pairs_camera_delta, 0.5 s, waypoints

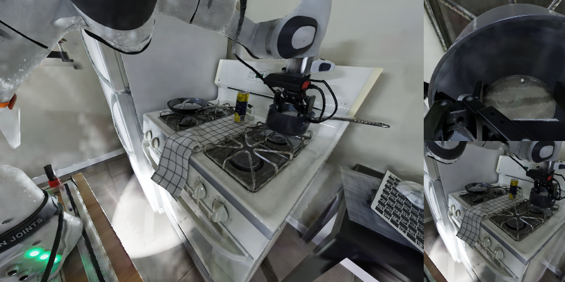R 314 -97 554, 13 79 60, -48 -47 74, 81. Camera 282, 4 -85 -53

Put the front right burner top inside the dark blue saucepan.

position x=+5 y=+26 z=+20 rotation rx=+0.1 ry=+0.0 rz=-0.2 grip=+7
